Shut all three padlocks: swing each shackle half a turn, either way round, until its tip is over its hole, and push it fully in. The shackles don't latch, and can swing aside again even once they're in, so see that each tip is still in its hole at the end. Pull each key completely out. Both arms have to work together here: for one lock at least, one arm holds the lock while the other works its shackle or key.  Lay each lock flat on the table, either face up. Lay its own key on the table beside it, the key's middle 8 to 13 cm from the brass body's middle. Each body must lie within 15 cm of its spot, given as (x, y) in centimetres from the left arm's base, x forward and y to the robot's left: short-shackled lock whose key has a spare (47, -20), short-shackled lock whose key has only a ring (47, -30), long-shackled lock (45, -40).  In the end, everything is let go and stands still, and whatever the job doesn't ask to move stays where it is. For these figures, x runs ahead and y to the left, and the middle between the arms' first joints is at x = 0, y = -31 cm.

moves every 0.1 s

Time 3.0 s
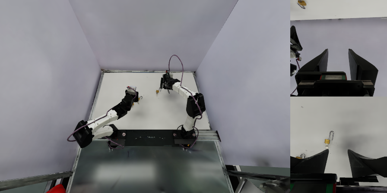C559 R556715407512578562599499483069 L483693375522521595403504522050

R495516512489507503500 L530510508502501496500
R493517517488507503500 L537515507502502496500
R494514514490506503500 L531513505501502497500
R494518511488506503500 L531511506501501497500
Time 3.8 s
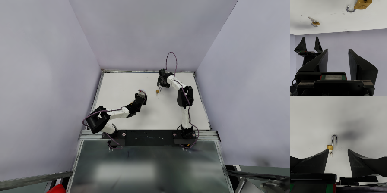C559 R551729418513590542597499474069 L500712377526529592404499528050

R495518510488506503500 L538496510504501493500
R492518519489507504500 L544502511503502494500
R495516513490506503500 L536503508502501495500
R500511500491505501500 L535503509502501496500
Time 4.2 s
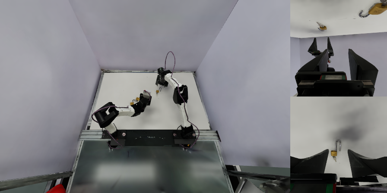C559 R548734425511593536595500470069 L509717379528530591405499530050

R503502491493503500500 L538501510502501495500
R502494493497502500500 L542504511502502495500
R501492498 L536505508501502496500
R501493499 L531504506501501496500
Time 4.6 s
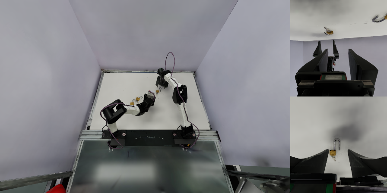C559 R549736423512595530595498469069 L519724381530532590405498532050

R501493500 L529499506502501495500
R501493500 L529496507503501495500
R501494501 L526497505502501496500
R501497500 L522496505502500496500
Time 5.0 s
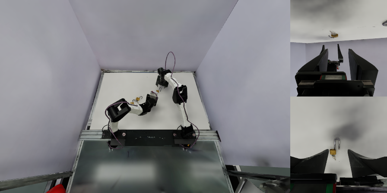C559 R549735423512595530595499468069 L524727381531533589406498534050

L520494505502500496500
L518494504502500496500
R500498501 L517495504502500496500
R500498501 L517496503502500496500
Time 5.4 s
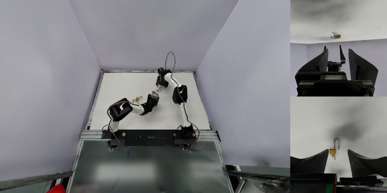C559 R549735423512595530595498467069 L527728382532534589406497535050

R500498501 L518495503502500496500
R500498501 L516493503502500496500
L514490503503500495500
R500498501 L511489503503499495500
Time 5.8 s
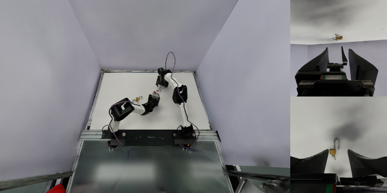C559 R549735423512595530595498467069 L529730382532534588406497535050

L510489503503499495500
L510490502502499496500
L510490502502499496500
L509491502502500496500
